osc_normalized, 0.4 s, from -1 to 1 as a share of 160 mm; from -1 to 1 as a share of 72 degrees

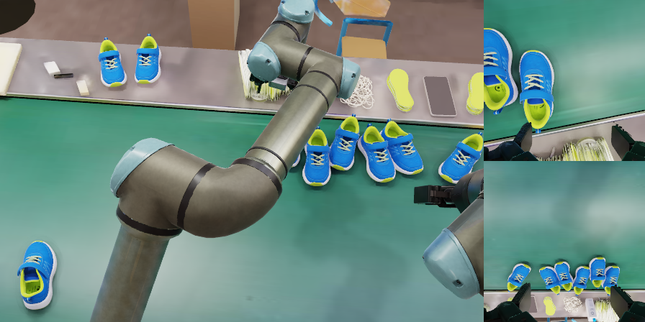R 370 -268 432, 46 2 -89, -1 100 2, 88. L 799 40 192, 9 10 -99, 15 98 11, 88. Camera -109 51 1213, 56 5 -83, 9 -100 0

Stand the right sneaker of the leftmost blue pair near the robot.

[0.000, 0.000, 0.000, 0.000, 0.000, 0.000, -1.00, 0.129, -0.134, -0.471, 0.013, 0.042, -0.007, -1.00]
